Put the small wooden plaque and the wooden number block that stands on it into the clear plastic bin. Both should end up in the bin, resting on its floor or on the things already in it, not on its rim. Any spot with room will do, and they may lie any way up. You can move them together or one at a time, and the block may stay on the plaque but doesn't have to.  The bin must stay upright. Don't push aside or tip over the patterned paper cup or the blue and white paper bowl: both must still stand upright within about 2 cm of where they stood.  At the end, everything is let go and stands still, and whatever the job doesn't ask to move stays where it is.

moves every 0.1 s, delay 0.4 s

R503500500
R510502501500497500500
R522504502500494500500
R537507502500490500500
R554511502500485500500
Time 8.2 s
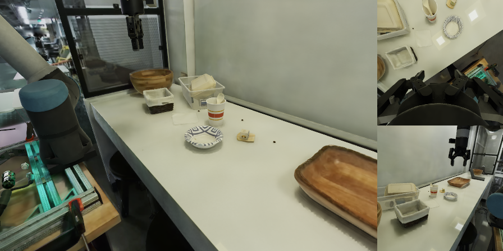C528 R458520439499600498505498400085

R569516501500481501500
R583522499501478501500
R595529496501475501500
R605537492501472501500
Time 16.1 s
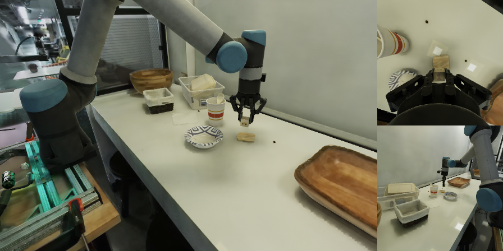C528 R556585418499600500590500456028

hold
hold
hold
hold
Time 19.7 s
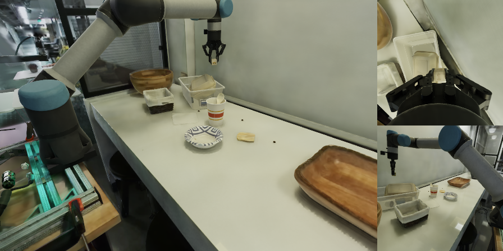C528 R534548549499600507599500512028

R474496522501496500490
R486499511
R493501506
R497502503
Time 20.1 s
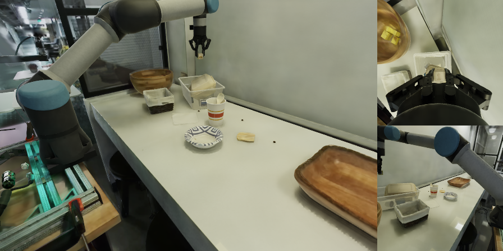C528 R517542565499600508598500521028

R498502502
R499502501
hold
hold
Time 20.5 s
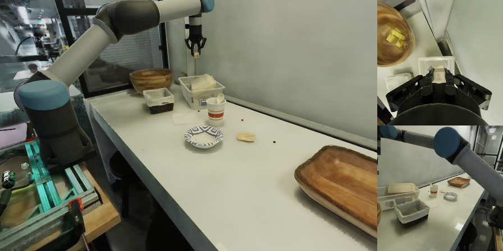C528 R513541569498600509597500523028

hold
hold
hold
hold
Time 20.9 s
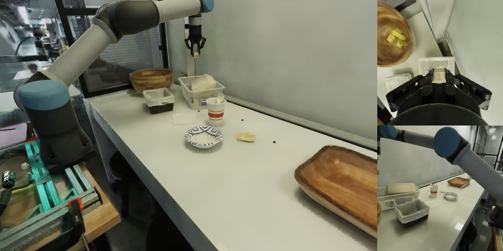C528 R512542570498600509597500523028

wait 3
R502515501499500500490
R505553502497500500490
R506603500495500499490
R503645495493499499490
R501626494494499499490
R495630488494499498490
R492607486495499498490
R492577488496499499490
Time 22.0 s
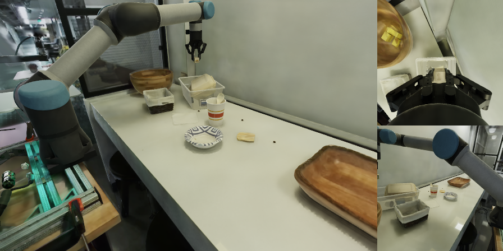C528 R513553570498600507597500523028

R494550491
R496527495
R498513498
R499506499
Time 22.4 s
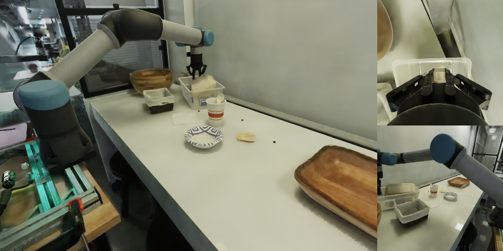C528 R513587567500600501597500524028

hold
hold
R500498500
R500497501
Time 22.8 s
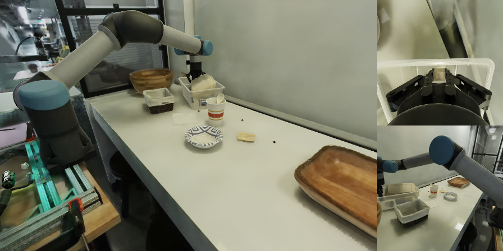C528 R512593566500600500597500525028

R500497501
R500498501
R501498501
R501498501
R501498500
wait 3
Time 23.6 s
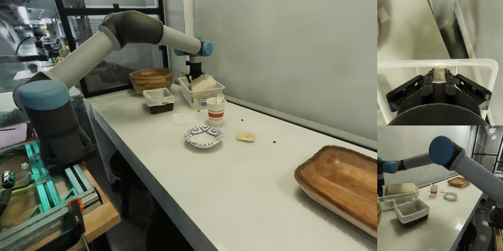C528 R511594566500600500597500525028

R501503500
R501506499
R502509499
R502512499
R502513498
R501514498
R501513498
R501513498
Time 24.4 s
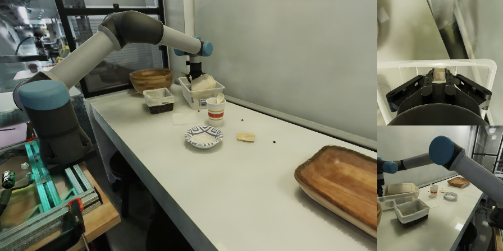C528 R512594566500600500597500525028

R501512498
R501512497
R501510497
R501508498500500500521
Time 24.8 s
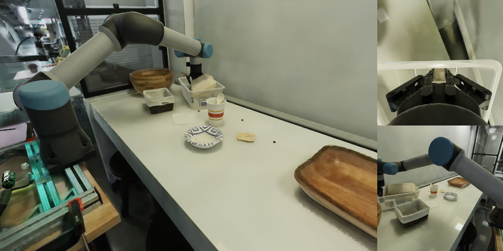C528 R512596566500600500597500525028

R500507498500500500521
R500506498500500500521
R500505498499500500521
R500504498499500500519
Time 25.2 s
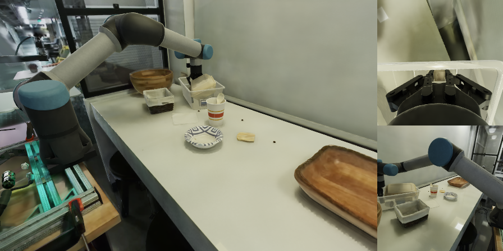C528 R512598566500600500597500525028

R500503498
R500503499
hold
hold
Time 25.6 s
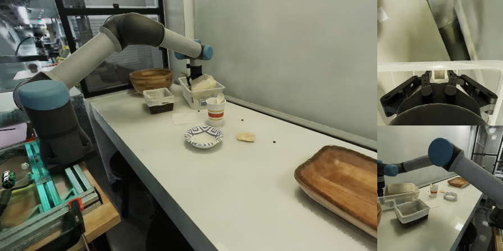C528 R512599566500600500597500525047

hold
hold
R500498501
R500498501
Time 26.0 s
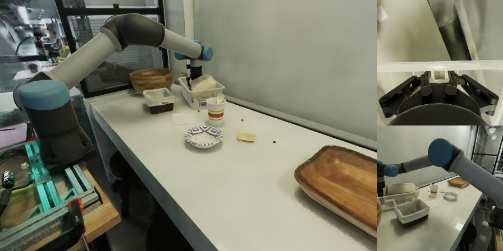C528 R512600566500600500597500525049

R500492502
R500487503
R499487503
R499488503
R499490503
R500492502
R500492502
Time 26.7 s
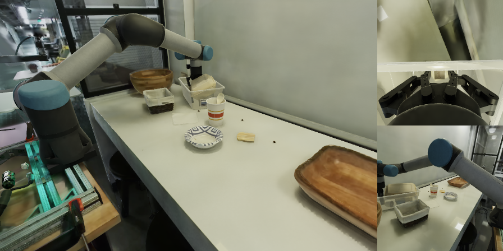C528 R512599566500600499597500525049

R500493502
R500494502
R500495501
R500497501
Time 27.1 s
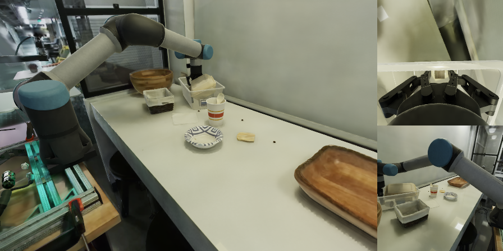C528 R512598566500600499597500525049

hold
hold
hold
hold
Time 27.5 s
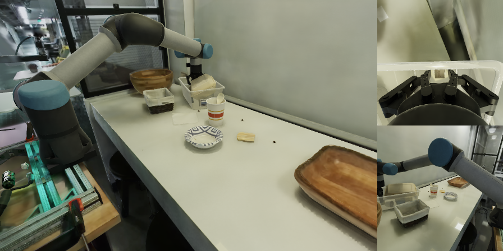C528 R512596566500600500597500525049

hold
R501478501
R502426502
R500375499
R500385499
R497387496
R497422495
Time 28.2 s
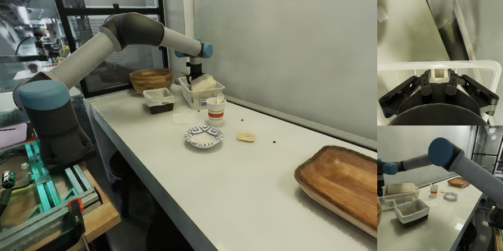C528 R512594566500600500597500525049

R497450496
R498471497
R499485498
R500493499
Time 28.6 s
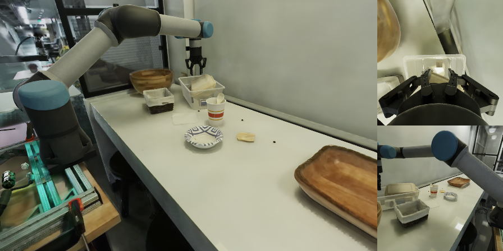C528 R512566566500600500597500525049

R500497499
hold
hold
R501502500
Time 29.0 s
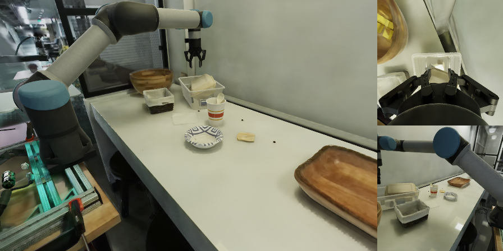C528 R512559566500600500597500525049

R501503500
R501503500
R501503500
R500503500
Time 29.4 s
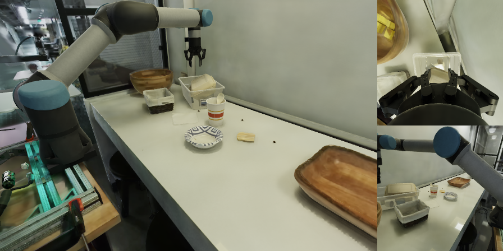C528 R512558566501600500597499525049

R500503500
R500503500
R507502492
R527502471498501500500
R555501437497503498500
R584498396495505497500
R574496406495505497500
R588495372493506496500
R564494400495505497500
R573494364493507497500
R554494393495505498500
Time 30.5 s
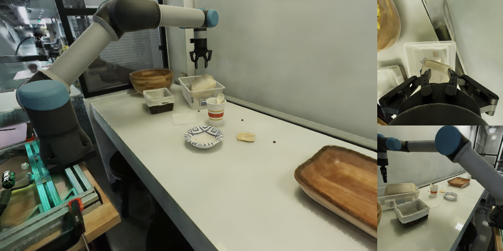C528 R526560550501600497597499522049

R560495355492507498500
R543496386494505499500
R544497351492507499500
R530497384494505499500
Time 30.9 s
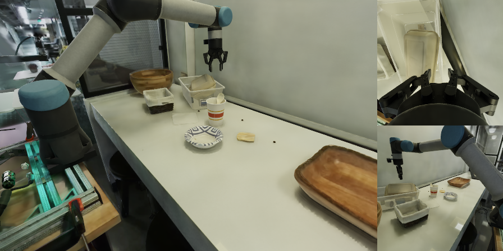C528 R544559522503600492598498518049

R526498355492506500500
R517497389494505500500
R510498368493506500500
R502499361492506501500
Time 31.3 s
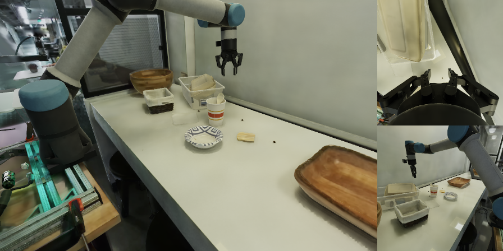C528 R555559496503599487599499513049

R499499388494505501500
R494499395494505501500
R492499419495504501500
R493498444497503500500
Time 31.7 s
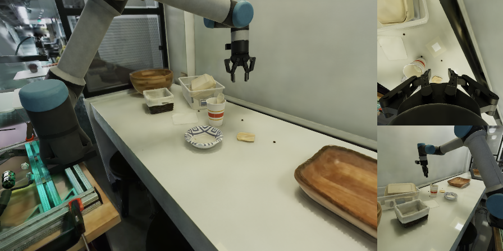C528 R560560465502598481600499509049

R495497465
R497496481
R499496491
R499496496
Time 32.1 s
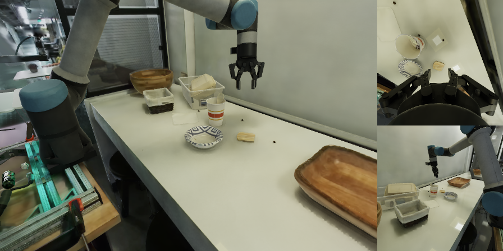C528 R559561437500597476600501504049

R500496498
R500496499
R500497499
hold
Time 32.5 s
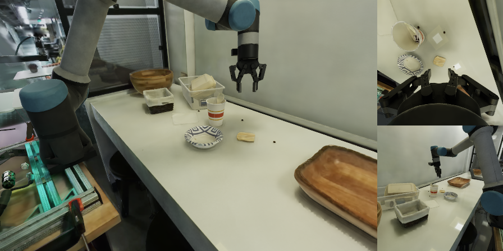C528 R559561433500597475600501503049

hold
hold
hold
R500506499498501501500
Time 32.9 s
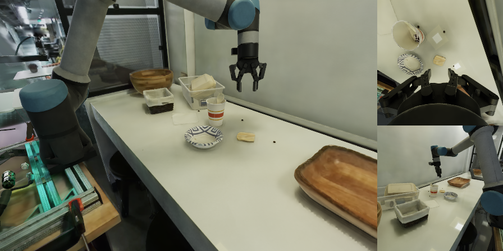C528 R559560432500597475600501503049

R499517494493506503500
R498534486487512506500
R497552478479518508500
R496567472472522509500
R495575468466523508500
R495577467462522507500
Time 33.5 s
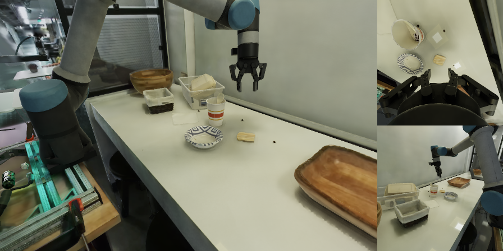C528 R558561431499596472600502501049

R495573469462518504500
R496563474466514502500
R498549481473509501500
R499533489482506500500
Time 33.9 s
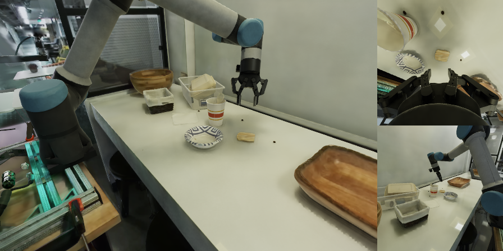C528 R558574425487588455598506484049

R499521494489503500500
R500513498494501500500
R500508500
R500506501
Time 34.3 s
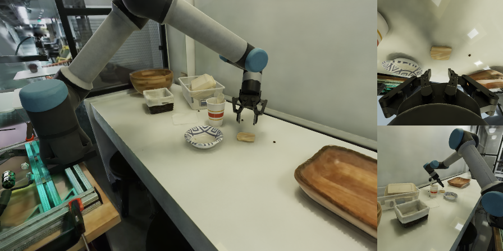C528 R557590418477570433595501469049

R500505502
R500504502
R500503501
hold
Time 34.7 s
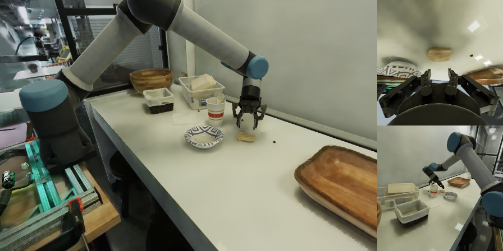C528 R557592417477567430595499468049

hold
hold
hold
hold
